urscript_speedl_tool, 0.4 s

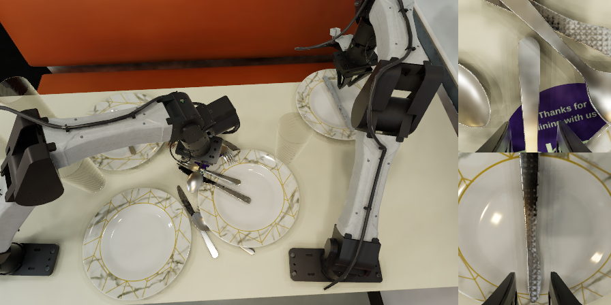R 306 600 501, 1 100 -7, 97 1 24, 25. L -78 665 313, 4 99 16, 96 0 -26, 34. Camera 688, -2 90 44, 100 2 0

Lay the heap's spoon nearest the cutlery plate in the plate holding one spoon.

speedl(in_tool([0.000, 0.001, 0.002, -0.01, -0.01, 0.00]), a=5) # right
rq_move(191) # right
speedl(in_tool([0.001, -0.001, 0.000, -0.01, 0.01, -0.01]), a=5) # left
rq_move(255) # left
